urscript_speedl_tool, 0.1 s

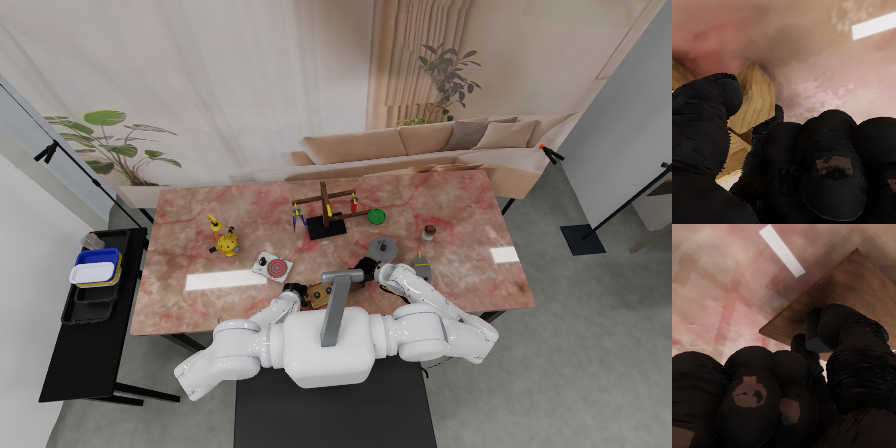R 60 1385 554, -42 87 -25, 51 0 -86, 18, tips 15 -131 196, 10 -163 195, 8 -122 129, 21 -120 123, 32 -118 111. L -159 1403 464, 42 90 -12, -34 28 90, 25, tips -7 124 188, -8 164 190, -1 122 125, 9 123 120, 18 125 100. Camera 1426, -1 86 51, 100 2 0

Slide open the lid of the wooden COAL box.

speedl(in_tool([0.000, 0.000, 0.000, 0.00, 0.00, 0.00]), a=5) # right
rq_move(250) # right
set_thumb([0.000, 0.000, 0.000]) # right
set_index([0.000, 0.000, 0.000]) # right
set_middle([0.000, 0.000, 0.000]) # right
set_ring([0.000, 0.000, 0.000]) # right
set_little([0.000, 0.000, 0.000]) # right
speedl(in_tool([0.000, 0.000, 0.000, 0.00, 0.00, 0.00]), a=5) # left
rq_move(245) # left
set_thumb([0.000, 0.000, 0.000]) # left
set_index([0.000, 0.000, 0.000]) # left
set_middle([0.000, 0.000, 0.000]) # left
set_ring([0.000, 0.000, 0.000]) # left
set_little([0.000, 0.000, 0.000]) # left
